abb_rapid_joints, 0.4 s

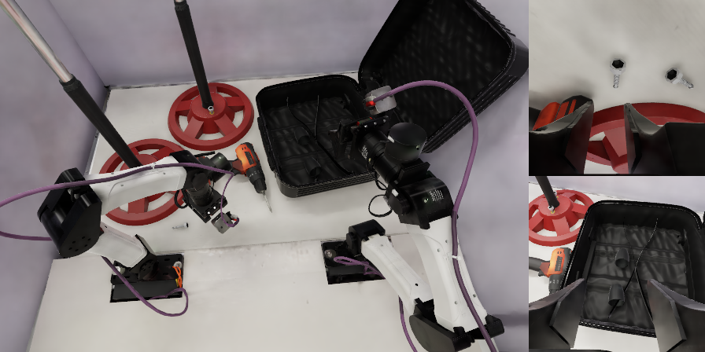R joints 13 30 55 -37 -3 0, 212 -244 331, 94 27 -20, 28 -96 0, 67. L joints -51 85 53 -57 1 87, 175 146 62, -1 -2 -100, -67 74 0, 33. Camera -200 -33 870, 49 -2 -87, -7 -100 -2
T_ROB_R: MoveAbsJ [13.2,30.2,55.4,-36.8,-2.9,0.0], vmax, fine, tool0;
T_ROB_R: g_MoveTo 66.9;
T_ROB_L: MoveAbsJ [-51.0,84.9,52.6,-57.4,0.7,87.1], vmax, fine, tool0;
T_ROB_L: g_MoveTo 33.4;

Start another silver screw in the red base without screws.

T_ROB_R: g_MoveTo 67.9;
T_ROB_L: MoveAbsJ [-51.0,84.1,51.5,-58.0,3.3,89.1], vmax, fine, tool0;
T_ROB_L: g_MoveTo 33.8;
